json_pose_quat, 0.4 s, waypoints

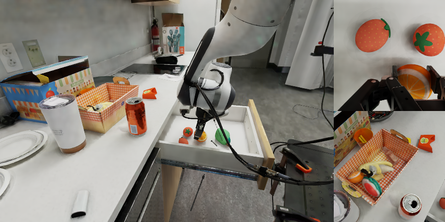R 549 -120 70, 23 -6 -97, 28 -95 12, 46. Camera 301 501 547, 49 -73 -47, -84 -54 -3
{"arm": {"position": [0.549, -0.120, 0.070], "rotation": [0.046, 0.982, 0.146, 0.112], "gripper": 0.046}}

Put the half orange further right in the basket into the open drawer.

{"arm": {"position": [0.549, -0.119, 0.070], "rotation": [0.046, 0.982, 0.144, 0.111], "gripper": 0.013}}
